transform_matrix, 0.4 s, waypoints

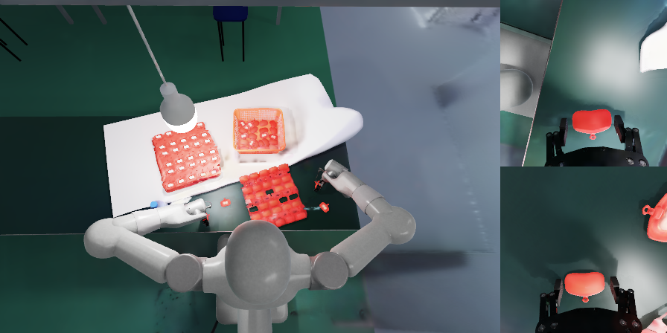R 416 -375 15, -1 0 -100, -79 61 0, 66. L 245 251 15, 0 0 -100, 92 38 0, 65. Camera 59 35 1272, 35 -2 -94, -1 -100 2
right matrix: -0.608 -0.794 -0.006 0.416 -0.794 0.608 -0.003 -0.375 0.006 0.003 -1.000 0.015; gripper: 0.066
left matrix: -0.381 0.925 -0.001 0.245 0.925 0.381 -0.002 0.251 -0.001 -0.002 -1.000 0.015; gripper: 0.065

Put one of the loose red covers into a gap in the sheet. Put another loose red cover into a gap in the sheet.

right matrix: -0.606 -0.795 -0.001 0.419 -0.795 0.606 -0.007 -0.375 0.006 -0.004 -1.000 0.014; gripper: 0.053
left matrix: -0.381 0.924 0.001 0.246 0.924 0.381 0.001 0.252 0.000 0.001 -1.000 0.012; gripper: 0.054
